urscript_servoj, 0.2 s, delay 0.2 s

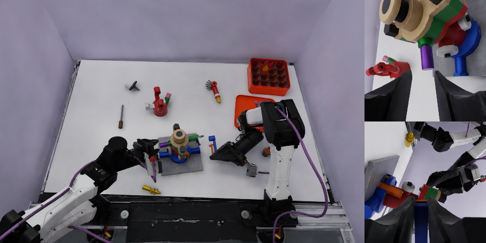R joints 8 127 62 -91 -59 92, 192 -111 91, -59 78 -22, -40 -4 92, 15. L joints -34 46 17 7 24 57, 219 104 140, 46 -81 -36, -71 -9 -70, 30. Camera -166 15 965, 51 0 -86, 0 -100 0
servoj([0.1368, 2.2088, 1.0902, -1.5879, -1.0237, 1.6135]) # right
rq_move(212) # right
servoj([-0.6015, 0.8094, 0.2985, 0.1159, 0.4183, 1.0035]) # left
rq_move(168) # left

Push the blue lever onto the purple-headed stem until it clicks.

servoj([0.1368, 2.2090, 1.0902, -1.5879, -1.0237, 1.6079]) # right
rq_move(255) # right
servoj([-0.7647, 0.9311, 0.2811, 0.3095, 0.1570, 0.9030]) # left
rq_move(171) # left
